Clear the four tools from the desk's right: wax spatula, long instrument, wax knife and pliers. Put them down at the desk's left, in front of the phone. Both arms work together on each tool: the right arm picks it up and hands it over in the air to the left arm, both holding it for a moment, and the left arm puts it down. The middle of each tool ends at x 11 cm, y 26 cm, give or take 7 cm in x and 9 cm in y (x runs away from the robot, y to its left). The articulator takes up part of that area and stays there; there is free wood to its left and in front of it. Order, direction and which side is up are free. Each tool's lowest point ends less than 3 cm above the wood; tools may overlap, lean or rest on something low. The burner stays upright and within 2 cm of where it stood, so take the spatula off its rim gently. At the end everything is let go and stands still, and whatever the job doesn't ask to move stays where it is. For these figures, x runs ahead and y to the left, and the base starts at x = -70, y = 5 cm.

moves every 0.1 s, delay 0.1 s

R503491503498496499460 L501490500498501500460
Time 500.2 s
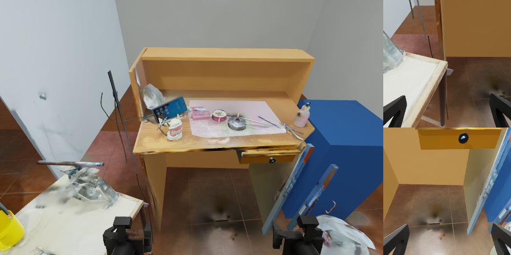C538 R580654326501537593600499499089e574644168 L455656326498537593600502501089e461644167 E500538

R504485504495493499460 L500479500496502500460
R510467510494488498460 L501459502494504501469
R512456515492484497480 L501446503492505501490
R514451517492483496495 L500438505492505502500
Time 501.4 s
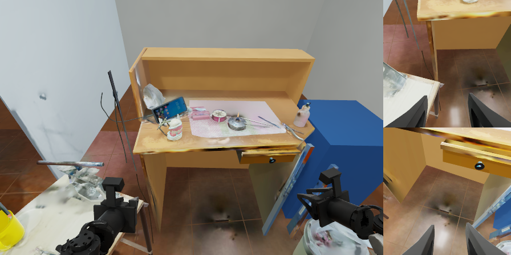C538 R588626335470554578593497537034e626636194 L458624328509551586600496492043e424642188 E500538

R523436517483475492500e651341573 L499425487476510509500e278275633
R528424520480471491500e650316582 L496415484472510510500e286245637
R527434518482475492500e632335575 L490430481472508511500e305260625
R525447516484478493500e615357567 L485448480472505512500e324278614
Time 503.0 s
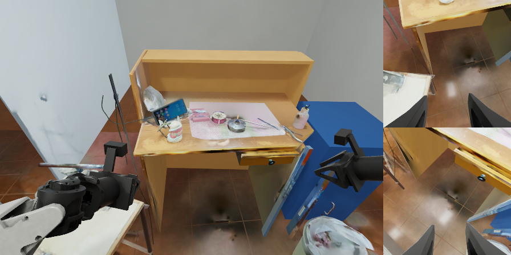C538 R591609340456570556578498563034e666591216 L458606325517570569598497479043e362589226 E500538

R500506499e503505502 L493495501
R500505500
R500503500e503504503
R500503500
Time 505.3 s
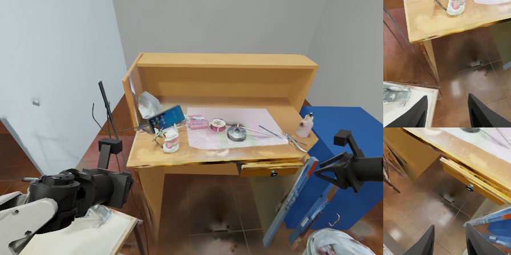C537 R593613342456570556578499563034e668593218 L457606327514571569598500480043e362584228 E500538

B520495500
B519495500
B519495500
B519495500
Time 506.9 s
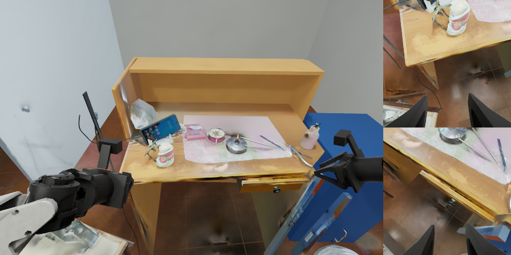C537 R594614343456570556578499562034e668595218 L458608328514571569598500480043e362586230 E500538

B520495500
B520495501
B519495500
B519495500
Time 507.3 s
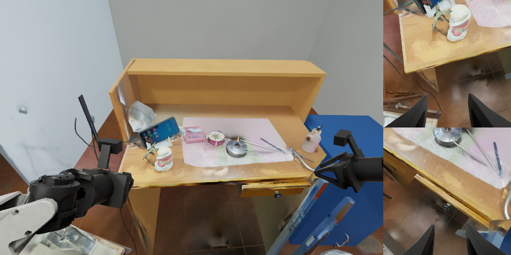C538 R591610342456570556578499562034e665591217 L455604327514571569598500480043e359582229 E500538

B519495500
B520495500
B520495500
B520495500
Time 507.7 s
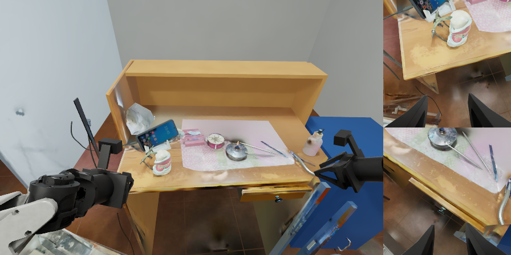C538 R592609340456570556579499562034e665590215 L456603327514571569598500479043e359581229 E500538

B520495500
B519495500
B519495500
B519495500
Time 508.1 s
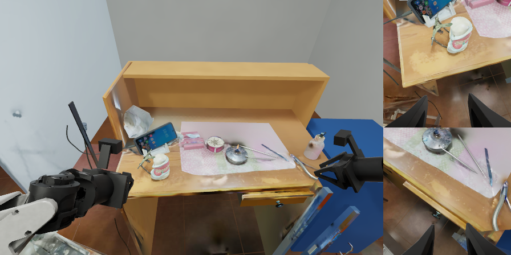C537 R595609340456570556578499562034e669590215 L459603325514571569598500480043e363581227 E500538

B520495500
B520495500
B520495500
B520496500
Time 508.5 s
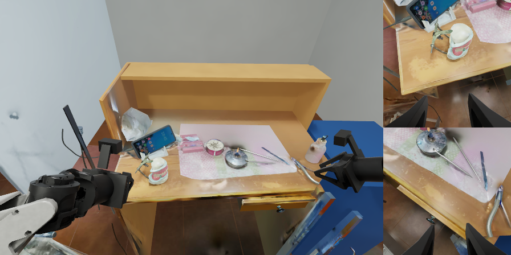C538 R593609340456570556578499562034e667590215 L456603326514571569598500480043e360580228 E500538

B520496500
B519496500
B519495500
B515496500
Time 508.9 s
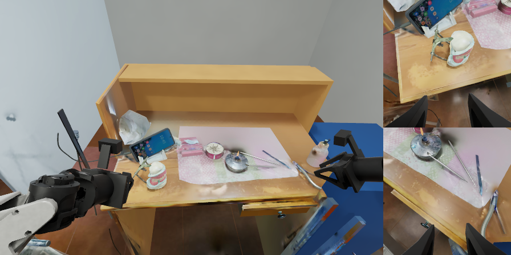C538 R594613339456570556579499562034e668594214 L458607325514571569598500480043e362585227 E500538

B510497500
B505498500
hold
hold
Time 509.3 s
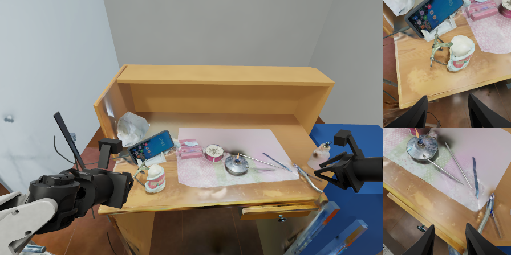C537 R594608341456570556579499562034e668588216 L457602327514571569598500480043e361579229 E500538

hold
R497504505499495499492 L504502502500504499500
R494507511499490498492 L509503504501507499500
R496504520500485496500e510466532 L512505507501510500500
R497498528502482496500e503480538 L515505509501512500500e501499508
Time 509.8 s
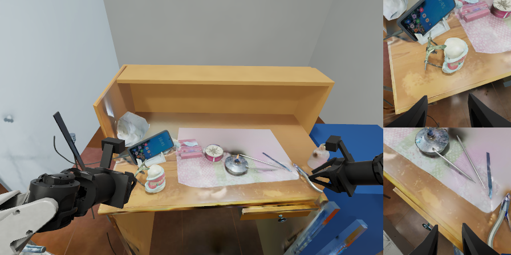C537 R590613340452572550573503568026e668586219 L460602327519570569596500473043e361579229 E500538

R493503530501478496500e496494545 L518505508500512498500e501498510
R491509533500473495500e489505553 L517500510502513499500
R488512538499469495500e483512561 L513497513503512500500
R486513542499465494500e478516570 L514501511502512499500
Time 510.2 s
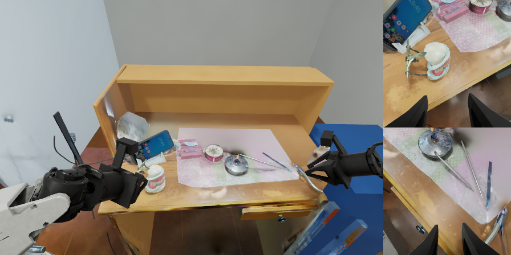C537 R590613345448573545565500576026e669583225 L466603330532569565590500456043e362580232 E500538

R484515545499461493500e472519578 L519504508500513498500e504506513
R482518548498457492500e466520586 L518505508500512499500e504503514
R481522549498454491500e461521592 L517499511502513499500
R480525551497452490500e455520598 L516496514503512499500
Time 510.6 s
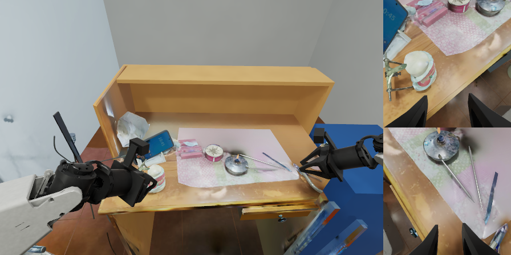C537 R588615351441572537553500585026e666587233 L473606332544569557580499440043e364582236 E500538

R480528549497451489500e452519599 L515501511501511499500
R481529546497451488500e450516597 L515504507500509499500e503499515
R483528543497454488500e451512592 L512503506501507499500e501493513
R486523536497460488500e457507580 L507497505502505499500
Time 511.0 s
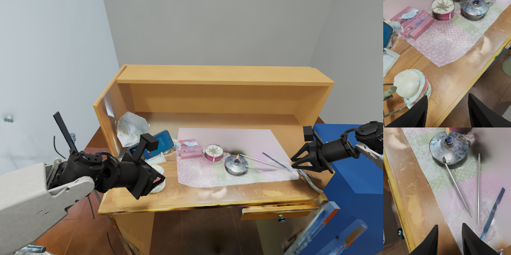C537 R585619357436573524533499594026e660591245 L479607335552568551571498429043e366584241 E500538

R489521532497466489500e462503571 L502494508502503500500
R492517527498472490500e467501559 L503498506501503500500
R494513523499478492500e473499547 L506503503500504500500e500495507
R495508519500485494500e480498535 L507504501500505500500e499493508
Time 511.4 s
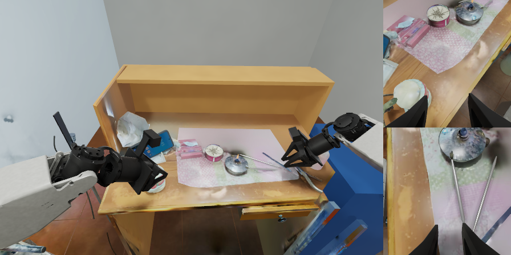C537 R582627364438579501503501600026e652593260 L480607337555568549567500425043e366581244 E500538

R496503515501492498500e487498522 L506498504501505499500
R497501509500496500500 L503494508502503499500
R501502505 L502499505
R501502504 L503502501
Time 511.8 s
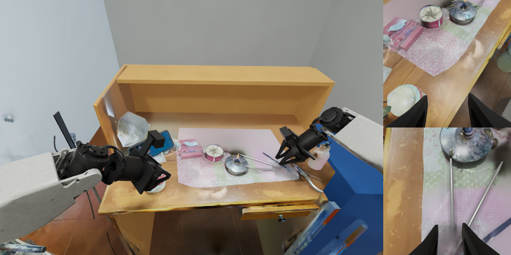C537 R581628368440580496495501600026e648592267 L482606338558567547563500422043e366580246 E500538

L503502500e499496503
L503502500e499496503
L501498501
L498496503
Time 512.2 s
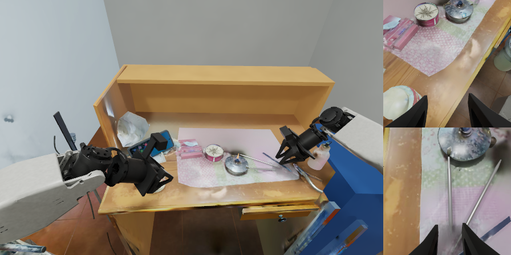C537 R581628368440580496495501600026e648592268 L484606338559567546562499422043e366579247 E500538

L500504499
L501506498
L500503500
hold
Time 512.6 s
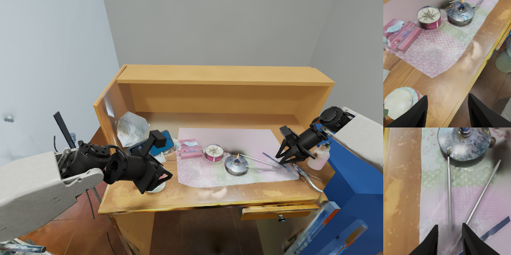C537 R581628368440580496495501600026e648592268 L483606338559567546562499422043e366579247 E500538

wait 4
R497507500500499500500
R494513500
R490519499
R488521499501499500500
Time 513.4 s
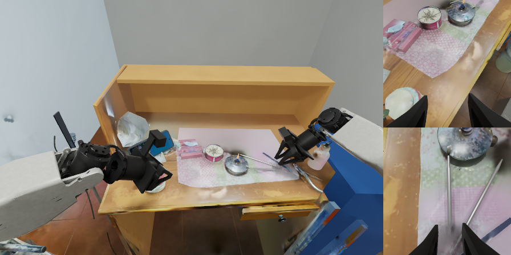C537 R580630369440580496494500600026e647593268 L483606338559567546562499422043e366579247 E500538

R492518498
R495516498
R496514499
R497514500
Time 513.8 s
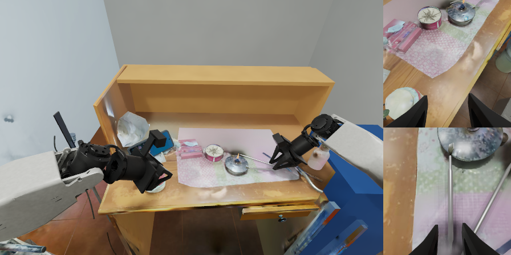C537 R577636368441580496493500600026e645595269 L483606338559567546562499422043e366579247 E500538

R497510499
R498509499
R498510499e500500501
R498511499e500500501
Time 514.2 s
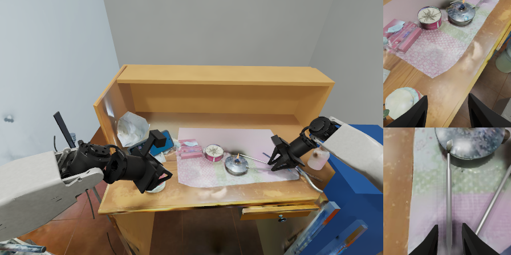C537 R576639369441580496493500600026e645596269 L483606338559567546562499422043e366579247 E500538

R499508499499499500500
R500506501
R500505501
R498505500
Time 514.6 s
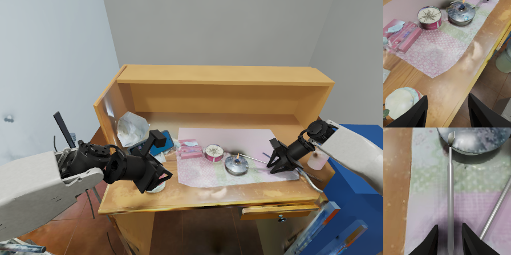C537 R576641368440580495492500600026e644596269 L483606338559567546562499422043e366579247 E500538

R498505499
R498504500
R498504500
R499504500
R499504500
R499503500
R499503500
R499503500
R499503500
R499503500
R499503500
R499502500
R500502500
R500503500
R500502500
R500502500
R500502500
R500502500500500500474
R500502500501500500474
R500502501501500500488
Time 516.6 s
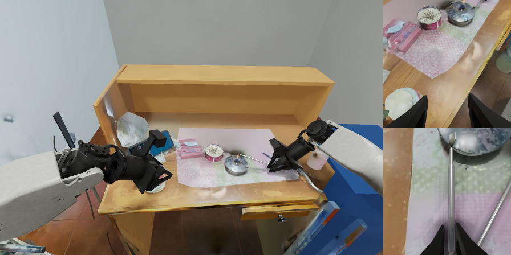C537 R576641368440580495492500600009e644596269 L483606338559567546562499422043e366579247 E500538

R501503499500500500495
R502502498499500500495
R502502498499500500495
R502499499 L505502503502504500500
R502496499 L511504505503507501500
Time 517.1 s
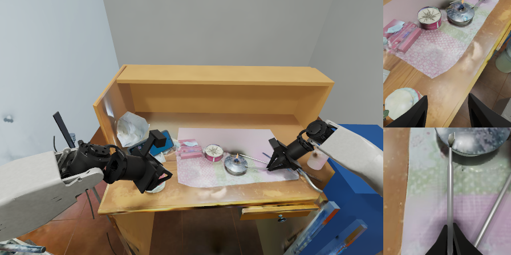C537 R575641369440580496493499600006e644596269 L483606338559566546562500421043e366579248 E500538

R501489499 L517505510503510501500
R501482499 L524504511503513500500
R497470499502501500495 L525504512504513500500e512505525
R495461498503501499495 L524503513505512500500e511502525
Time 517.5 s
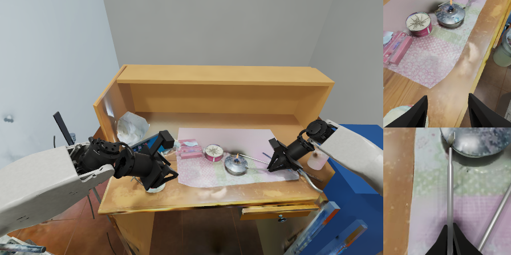C537 R575640367441580495492501600006e645596269 L489609341564566540549504413043e369581253 E500538

R496465500503501499495 L516499510504509500500
R490468497504502500495 L515496511504508499500
R482471490505502499495 L516500508503509499500
R480473485505501499495 L515504510503508500500
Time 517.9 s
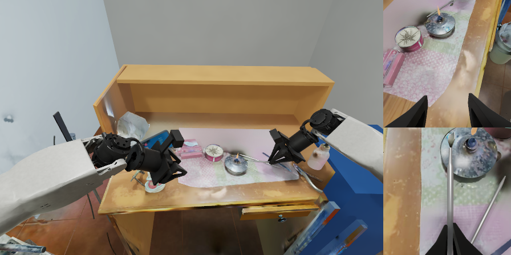C537 R572628366442582500495497600006e647592268 L495609345569564534537509408043e373582260 E500538

R476480484504501499495 L519505507502509500500
R473485484504502499495 L520504506503510500500
R473487485504502499495 L519501507504509500500
R469490485504501499495 L519502506503509500500
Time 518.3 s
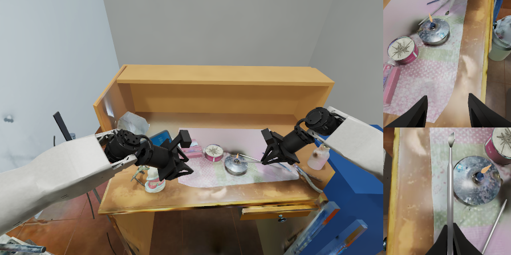C537 R561622359444583505497492600006e649592266 L501611348572563527525512404043e377583266 E500538

R467493487505502499495 L519503505503510500500
R467495488504502499495 L519503506503509500500
R464496486504501500495 L520503504503509500500
R465497488504501499495 L520503502503509500500
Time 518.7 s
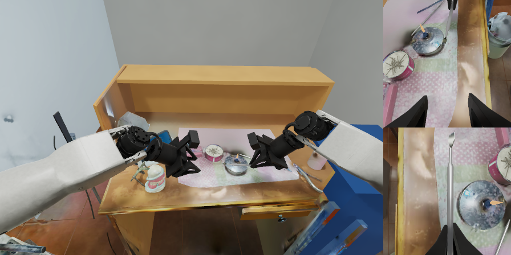C537 R550620355447584512500486599006e647594267 L507612350575563521513516402043e381584271 E500538

R468497488503501499495 L519503501502509500500
R478496493 L513501501501506500500
R483491497502500501495 L511501502502504500500
R486489500503501500495 L511502500502503500500
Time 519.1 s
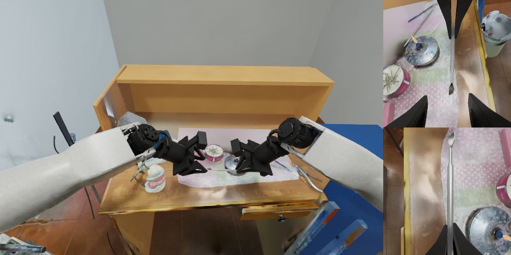C537 R538621350448584515501483599006e644597270 L512613351577563515503519402043e385585276 E500538

R486489500 L511503499501503500500
R486488499 L510503497
R488489500 L508502499500502500500
R492491500 L507501500
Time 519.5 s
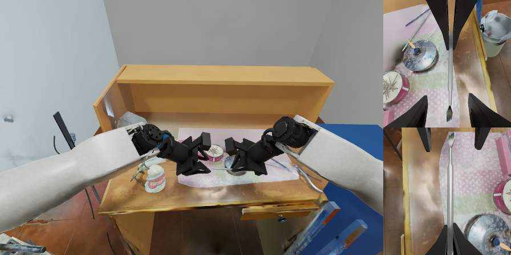C537 R534619350449584517502481598006e641598271 L515614351577562513501520402043e387585278 E500538

R492491500502501500495 L507502499500502500500
R492491500 L507502498
R492491500 L506502499501502500500
R494492501 L506502499
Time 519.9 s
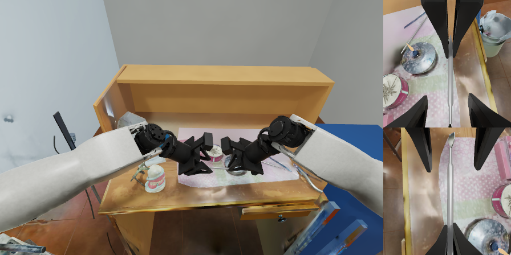C537 R531618350449584518503480598006e640598273 L516614351577563512499521402043e388585279 E500538

R497493501 L504501499
R498494501 L503501499
R499495501 L503501499
R499495501 L503501499
R500494501 L502501499
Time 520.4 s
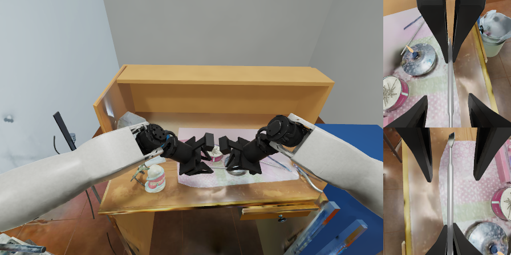C537 R530617350449584518503480598006e639598274 L517614350577562512498521402043e388585279 E500538

R500494501
R500496501
hold
hold
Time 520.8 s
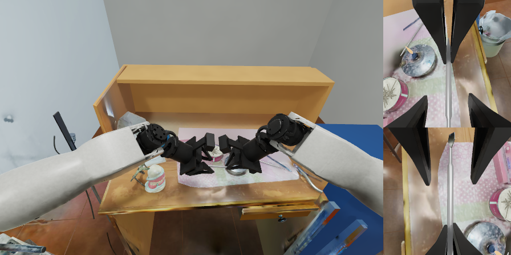C537 R530616350449584519503480598006e639598274 L517614350577562512498521402043e388585279 E500538

hold
hold
hold
L500502500
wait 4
L500502500500500500460
L500502500500501500460
L500502500500501500471
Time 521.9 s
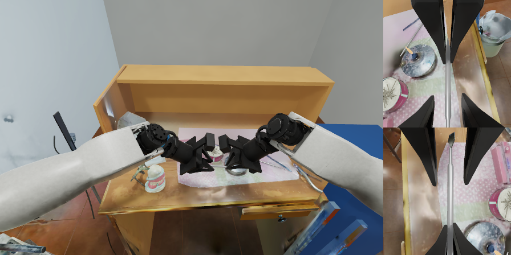C537 R530616350449584519503480598006e639598274 L517614350577562512498521402019e388585279 E500538

L500501501500500500492
L500501500500500500495
L500501500500500500495
L500501500500500500495
hold
hold
R500502500
hold
R500502500
hold
R500502500
R500502500
L500502500
R500502500 L500502500
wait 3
R500502500500500500527
R500502500500500500527
